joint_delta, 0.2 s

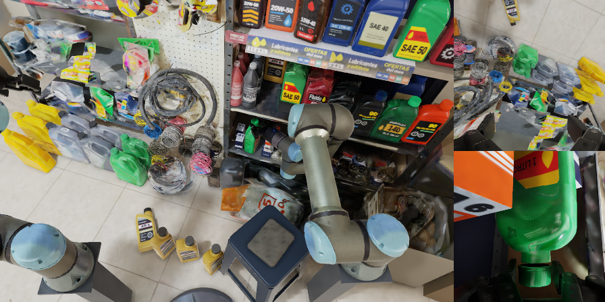R joints 90 -6 88 -245 -59 -8, 726 -202 460, 82 52 -26, -54 84 1, 45. L joints 72 -127 113 -104 -83 -16, 372 532 1026, 49 -2 -87, -1 100 -3, 88. Camera -293 -24 1635, 59 -2 -81, -3 -100 0

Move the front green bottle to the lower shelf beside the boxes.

R500488512500500500519
